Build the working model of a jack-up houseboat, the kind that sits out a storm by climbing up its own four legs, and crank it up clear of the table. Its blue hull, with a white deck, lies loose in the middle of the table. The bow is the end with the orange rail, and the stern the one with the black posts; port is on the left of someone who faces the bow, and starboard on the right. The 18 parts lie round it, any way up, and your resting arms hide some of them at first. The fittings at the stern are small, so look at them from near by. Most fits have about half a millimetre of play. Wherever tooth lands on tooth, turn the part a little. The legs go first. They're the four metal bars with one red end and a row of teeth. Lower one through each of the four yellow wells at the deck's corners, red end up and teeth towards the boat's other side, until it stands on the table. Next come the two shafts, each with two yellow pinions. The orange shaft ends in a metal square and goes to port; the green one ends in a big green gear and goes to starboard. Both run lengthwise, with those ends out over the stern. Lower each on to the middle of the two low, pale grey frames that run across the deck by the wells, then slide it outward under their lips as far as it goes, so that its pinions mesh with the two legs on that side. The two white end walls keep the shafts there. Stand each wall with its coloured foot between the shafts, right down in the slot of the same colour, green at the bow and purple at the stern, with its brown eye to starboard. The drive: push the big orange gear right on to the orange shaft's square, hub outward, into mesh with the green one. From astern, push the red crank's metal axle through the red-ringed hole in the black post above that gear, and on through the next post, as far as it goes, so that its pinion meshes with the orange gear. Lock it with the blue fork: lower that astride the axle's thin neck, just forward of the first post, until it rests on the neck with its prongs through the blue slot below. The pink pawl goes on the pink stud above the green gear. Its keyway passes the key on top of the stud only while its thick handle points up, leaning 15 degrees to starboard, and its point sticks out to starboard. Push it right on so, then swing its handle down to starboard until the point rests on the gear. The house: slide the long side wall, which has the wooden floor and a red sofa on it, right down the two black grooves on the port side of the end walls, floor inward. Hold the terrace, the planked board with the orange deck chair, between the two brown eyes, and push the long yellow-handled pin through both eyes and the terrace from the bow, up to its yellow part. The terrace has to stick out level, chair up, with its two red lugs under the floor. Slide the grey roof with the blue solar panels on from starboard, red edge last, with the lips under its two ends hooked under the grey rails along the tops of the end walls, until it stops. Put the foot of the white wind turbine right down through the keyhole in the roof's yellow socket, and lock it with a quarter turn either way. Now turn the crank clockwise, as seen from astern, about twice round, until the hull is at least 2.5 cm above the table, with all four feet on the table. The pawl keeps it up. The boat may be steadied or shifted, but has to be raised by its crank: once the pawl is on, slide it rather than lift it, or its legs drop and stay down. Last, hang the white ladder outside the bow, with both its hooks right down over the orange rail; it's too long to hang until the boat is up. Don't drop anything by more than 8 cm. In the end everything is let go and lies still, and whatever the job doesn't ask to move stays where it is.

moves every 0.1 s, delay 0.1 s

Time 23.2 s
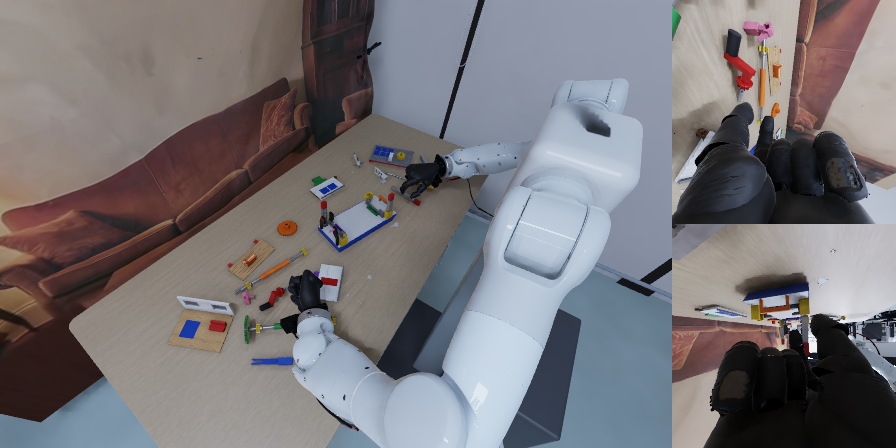C548 R560686454463558428592534480025e669628446 L466686354456583534511468594025e527605263

R503503504508493500500 L491509472502492495500
R504503505509492500500e496490516 L490513465502491495500
R502501504506496500500e498490513 L494508478501495498500
R503502503506496499500 L494509480501495497500
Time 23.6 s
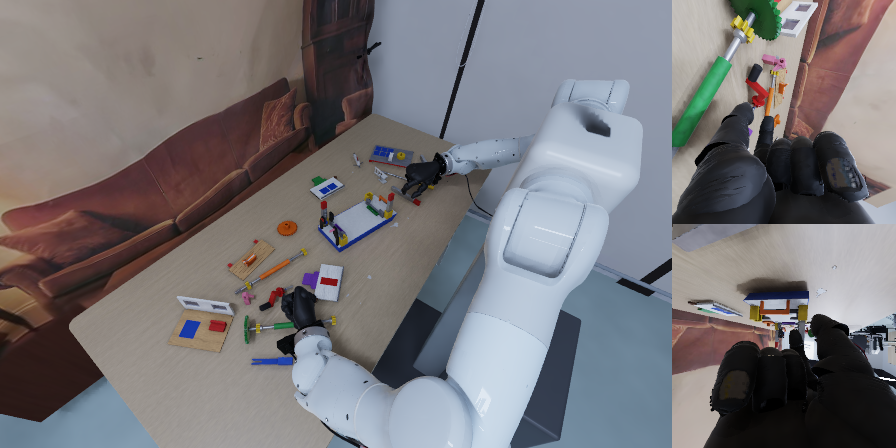C548 R561688456469565431593535491025e668626450 L463689344457585532500465594025e528605262

R503503502508493500500 L491511474502492495500
R503502505510492500500 L490516466501490495500
R502501504506496500500 L495510479501494497500
R503502505508494500500 L499504493
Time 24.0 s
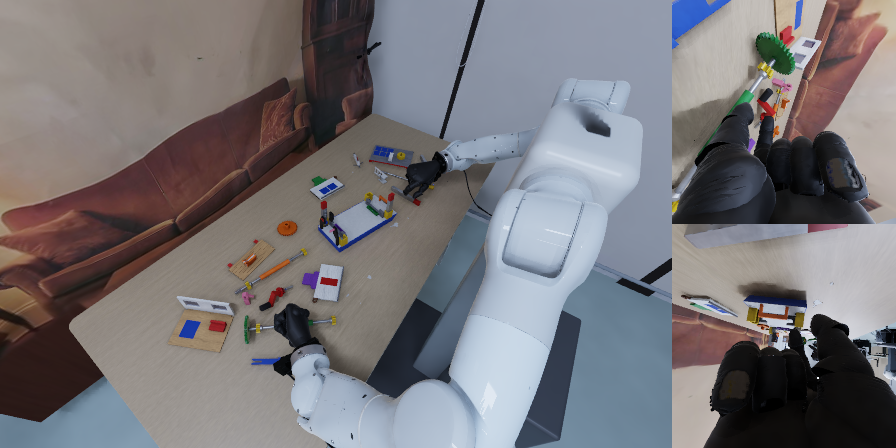C548 R563689456476573436594534503025e667623453 L459693334459586530488463592025e529606262

R505505505513490500500
R505504508515489500500
R506504507514489499500
R506503506514489500500
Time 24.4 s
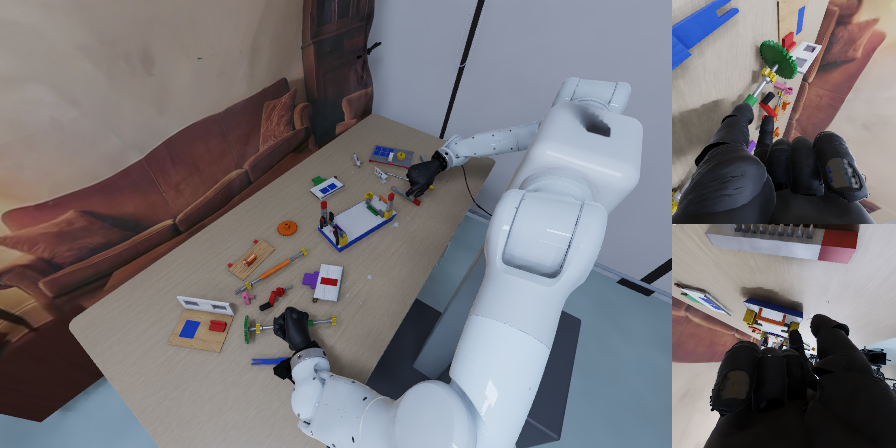C548 R566691459485584448593531522025e666621457 L459693333459586530488463592025e530606262

R506503506514488500500
R506504505514488499500
R505504506514489500500
R505503505514488500500
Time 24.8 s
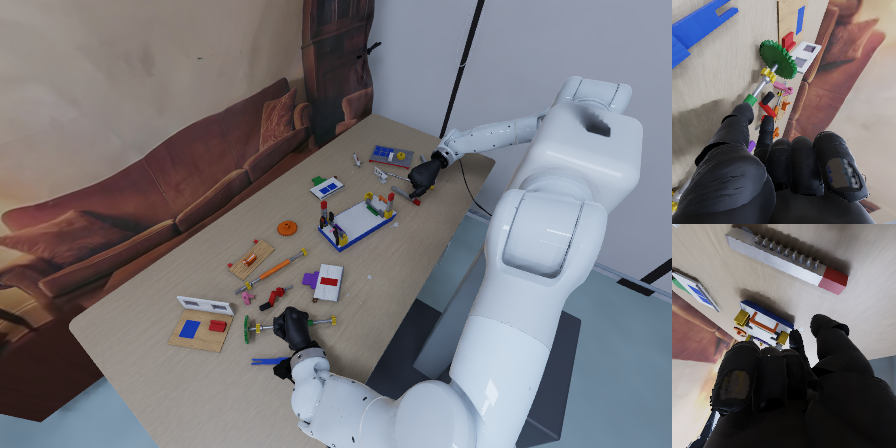C548 R569694461494593465587522543025e665617460 L459693333459586530488462592025e530606262

R506504505514488500500
R502501503508493501500
R503501502507494500500
R504502503509493500500
